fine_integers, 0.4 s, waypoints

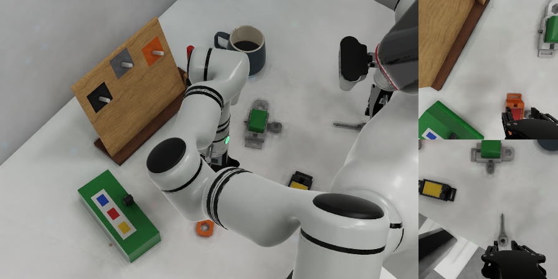R 142 -238 45, 0 0 -100, 54 -84 -1, 32. L 287 91 50, -11 17 -98, -85 -53 0, 49. Camera -31 463 1079, 33 -37 -87, -75 -66 0
14246,-23752,4488,-30085,-8866,25,3220,28712,9124,4979,-26566,14660,2693,4874

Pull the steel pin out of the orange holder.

14248,-23752,4478,-30081,-8893,20,3346,26415,13350,6236,-28398,15452,-3232,4696
